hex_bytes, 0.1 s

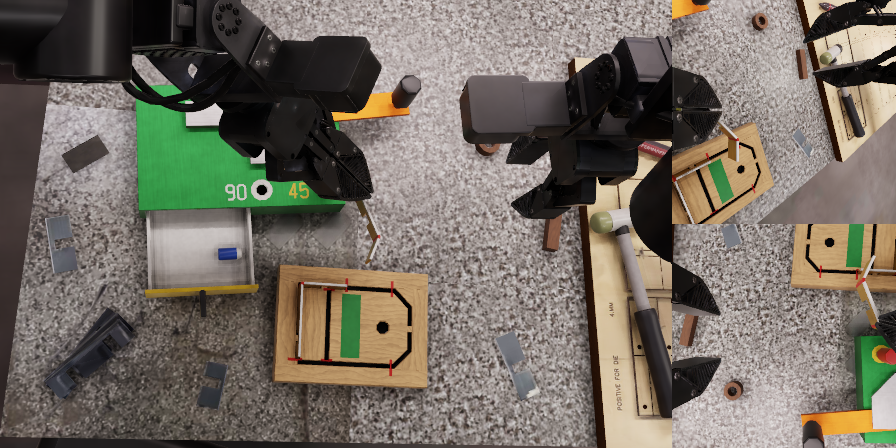R 323 742 236, 0 100 0, -4 0 100, 39. L 152 746 222, 65 71 -27, -37 -1 -93, 2. Camera 866, 17 96 24, 98 -18 0

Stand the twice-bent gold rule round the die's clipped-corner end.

77F7717FD8008008009D686884C86A7A07FB875FFF
